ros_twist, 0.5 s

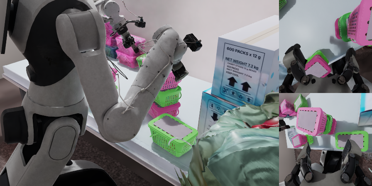R 388 -179 360, 50 53 -68, 17 -84 -52, 91. L 416 231 308, 44 -17 -88, -16 -98 10, 110. Camera -234 -1027 833, 42 77 -49, 88 -48 -1

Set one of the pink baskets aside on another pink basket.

right_twist: {linear: {x: 0.055, y: 0.099, z: 0.016}, angular: {x: 0.21, y: 0.39, z: 0.11}}
right_gripper: {position: 0.073}
left_twist: {linear: {x: 0.034, y: -0.110, z: 0.017}, angular: {x: -0.12, y: 0.28, z: 0.00}}
left_gripper: {position: 0.106}
